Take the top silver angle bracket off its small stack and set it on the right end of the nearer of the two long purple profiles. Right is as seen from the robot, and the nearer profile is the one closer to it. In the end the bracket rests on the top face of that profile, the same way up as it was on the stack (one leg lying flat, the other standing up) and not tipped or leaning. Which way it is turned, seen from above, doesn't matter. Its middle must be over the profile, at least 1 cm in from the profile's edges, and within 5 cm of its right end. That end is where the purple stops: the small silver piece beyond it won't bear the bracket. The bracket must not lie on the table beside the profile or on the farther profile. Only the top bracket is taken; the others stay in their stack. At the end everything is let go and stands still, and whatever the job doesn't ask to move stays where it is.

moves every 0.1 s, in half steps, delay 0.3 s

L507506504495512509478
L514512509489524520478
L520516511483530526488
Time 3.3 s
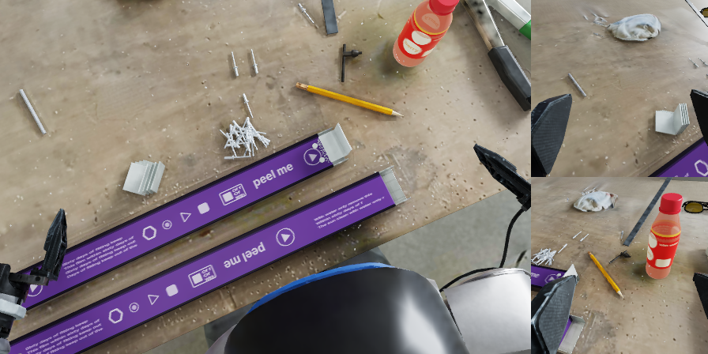C580 R570636289437526573577506564083e575642225 L433641268510528595599492492082e462649206

L521518512482532528500e468470470
L522520510482532528500e466466469
L523516512485534525500
L523514514488534523500
L520514511485534525500
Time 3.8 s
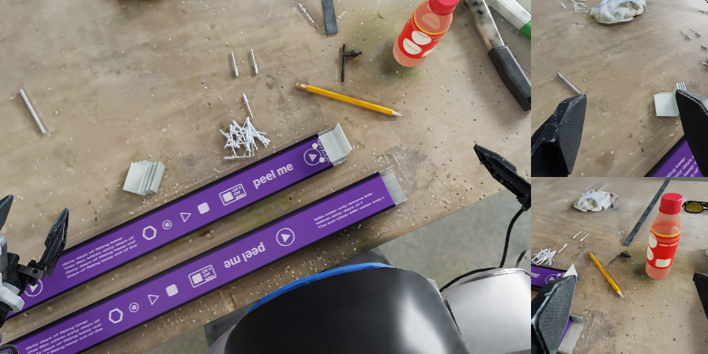C580 R570636289437526573577506564083e575642225 L436644269522541589596505474061e458645204

L518516510484532528500e463458490
L516516510484532528500e462452489
L520516511485532525500
L519514513488532523500
L515512512487530525500
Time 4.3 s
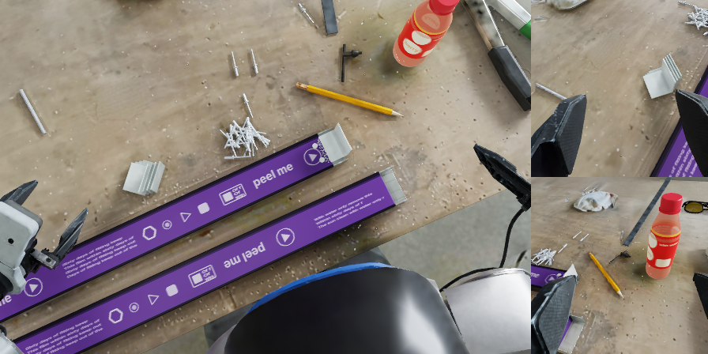C580 R570636289437526573577506564083e575642225 L441648272534559573582520446060e450638202

L514514509484530528500e468454514
L512516508484530528500e468448514
L515514512485532525500
L516512514488530523500
L513512513487530525500
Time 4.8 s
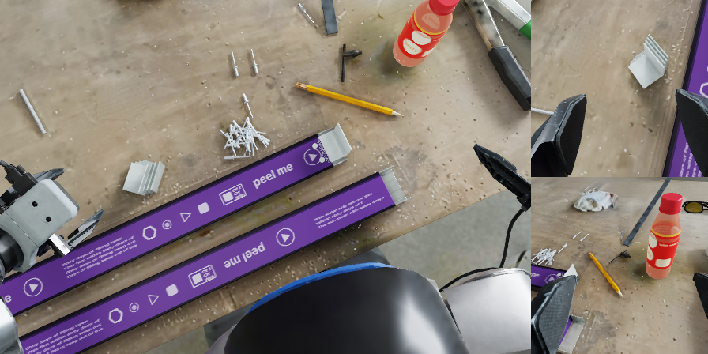C580 R570636289437526573577506564083e575642225 L445652274537573557563526427060e443630204

L510516508484530528500e480458533
L509516510484530528500e481458538
L510518508483530526500
L513518511483530524500
L508518509482528528500
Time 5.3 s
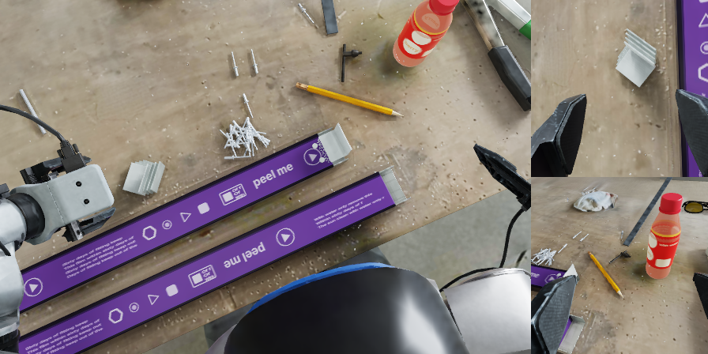C580 R570636289437526573577506564083e575642225 L450655276533586538536526410060e438622211

L508518509484528528500e496484547
L508516509484528528500e498482548
L508518507482530528500
L502512505490518518500
L500508506492516516500
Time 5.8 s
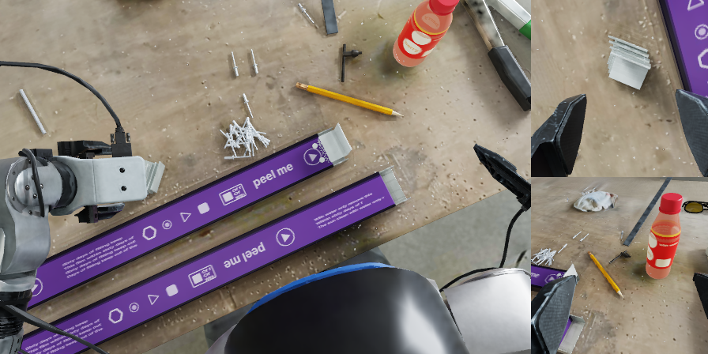C580 R570636289437526573577506564083e575642225 L454659279523595520508519402060e437618222

L498502512494514517500
L502500518493518519500e504480537
L499500515493516519500e503474533
L501504509492516516500
L508508509493516514500
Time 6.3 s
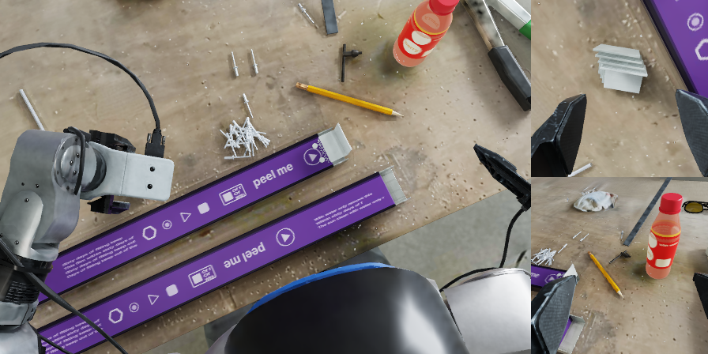C580 R570636289437526573577506564083e575642225 L457662280510599506486508401060e438617231

L502500513498512512500
L497492514501506509500e503484516
L494488513e499482508
L496490511
L498492512505496498500
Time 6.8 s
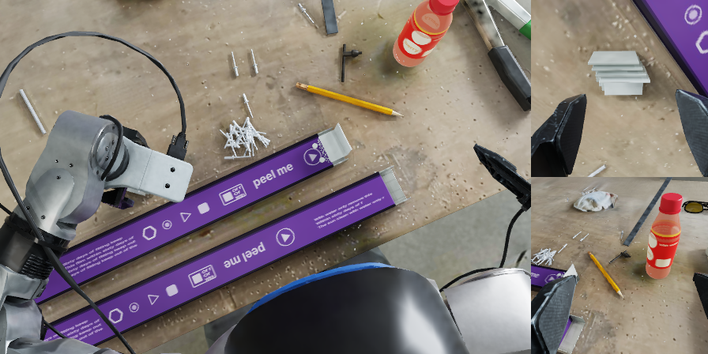C580 R570636289437526573577506564083e575642225 L458665280501600499474499403060e439615236

L497488514507496498500
L500488513507498498500
L499490508
L500494506
L499496504
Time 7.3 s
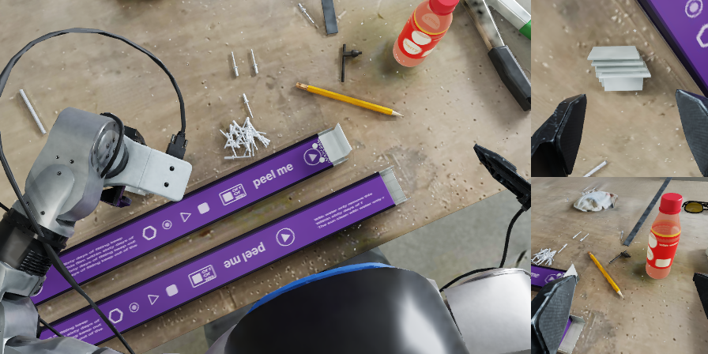C580 R570636289437526573577506564083e575642225 L457664280499600499474499403060e439614237

hold
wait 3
L501516498
L503530499
L501536496
L501534496497500501500e502496507
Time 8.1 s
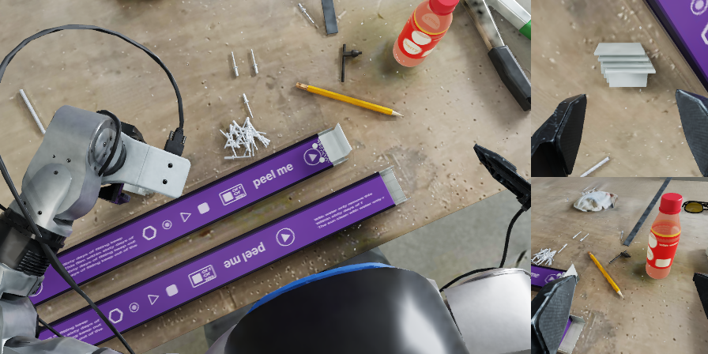C580 R570636289437526573577506564083e575642225 L457664281500600502475502403060e439613237

L501524496e500488506
L501522492
L499524489
L500522494
L500522494
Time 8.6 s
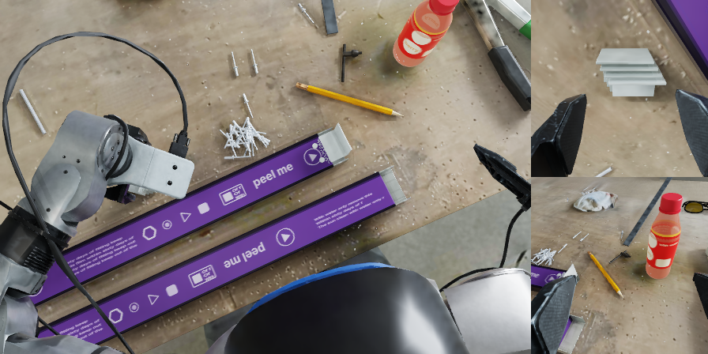C580 R570636289437526573577506564083e575642225 L458668282500600502474502403060e439613237

L501522496
L499520496e502494507
L501514496e502492507
L501510492
L501508492
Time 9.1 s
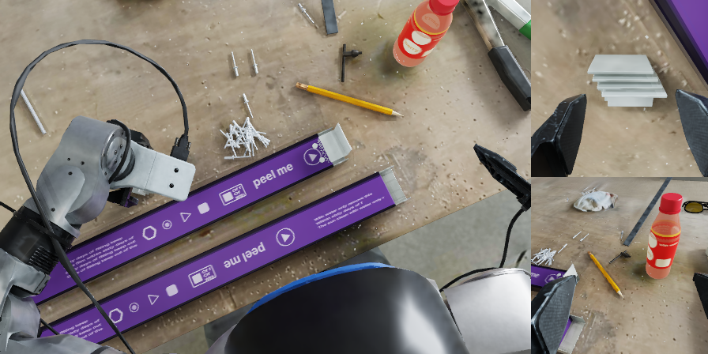C580 R570636289437526573577506564083e575642225 L457672282500600502475502403060e439614238

L500506494
L499504496
L501504496
hold
hold
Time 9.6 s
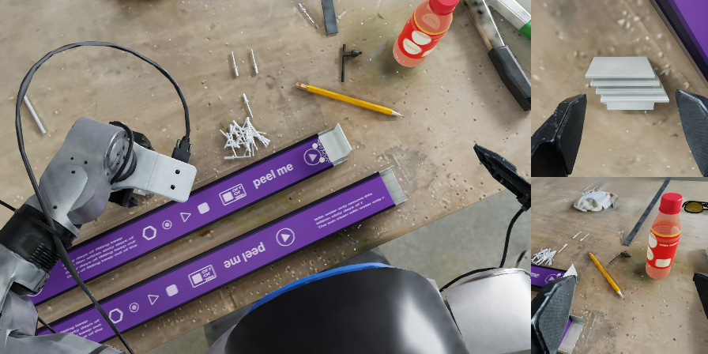C580 R570636289437526573577506564083e575642225 L457673281500600501475501403060e439613238

hold
hold
L501500498500500500492
L500500500500500500492
L500500500500500500460
L498500499499500502460
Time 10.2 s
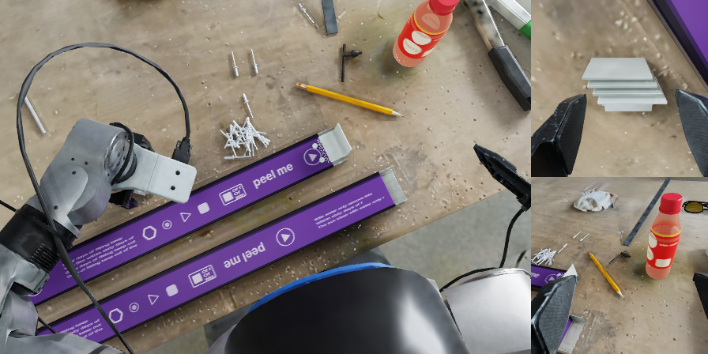C580 R570636289437526573577506564083e575642225 L457673281500600501475501403059e439613238

L498500499499498502460
L500500500500500500460
L500500500500500500460
hold
hold
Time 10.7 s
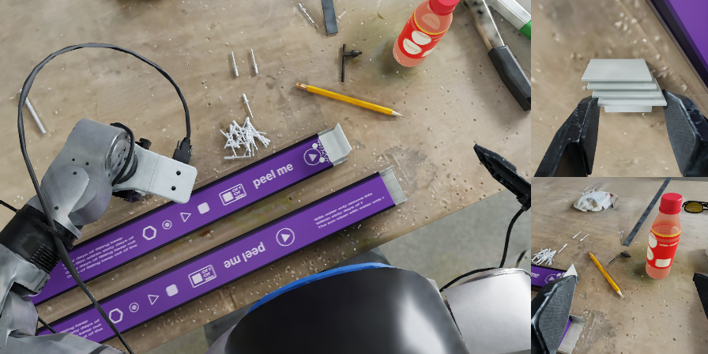C580 R570636289437526573577506564083e575642225 L458673281500600501475501403041e439613238

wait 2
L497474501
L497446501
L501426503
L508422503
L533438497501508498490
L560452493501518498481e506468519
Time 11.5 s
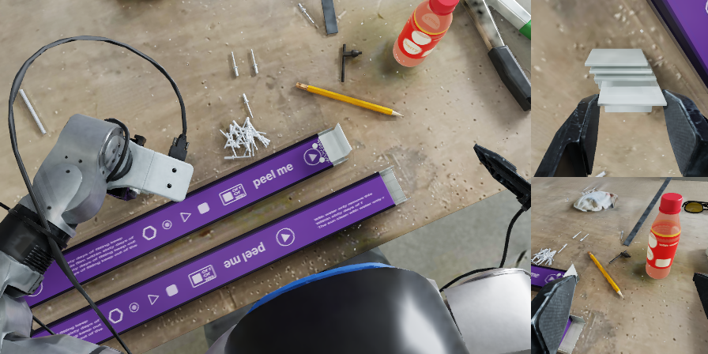C580 R570636289437526573577506564083e575642225 L457668281499600501475500403040e439611238

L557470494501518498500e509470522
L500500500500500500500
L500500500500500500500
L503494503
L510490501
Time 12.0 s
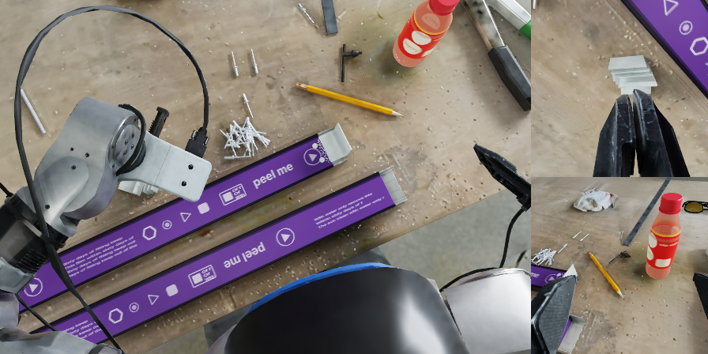C580 R570636289437526573577506564083e575642225 L464657281499600502467501406000e439604240

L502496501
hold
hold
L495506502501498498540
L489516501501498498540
